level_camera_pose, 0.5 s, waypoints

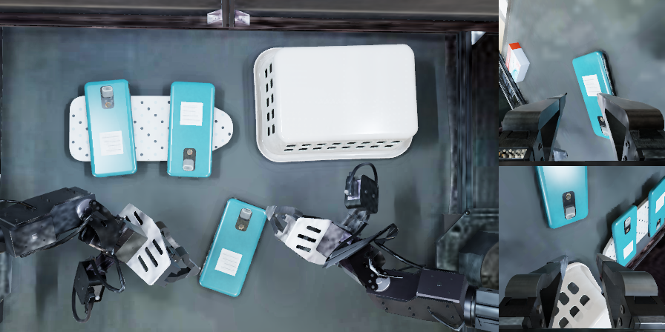R 86 749 -50, -51 76 39, -71 -63 30, 31. L -62 750 -128, 54 71 -45, -51 70 49, 31. Camera 843, 5 100 3, 100 -5 0
R521687237449576539429437530031 L485688218554571455449570549031

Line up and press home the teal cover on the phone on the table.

done
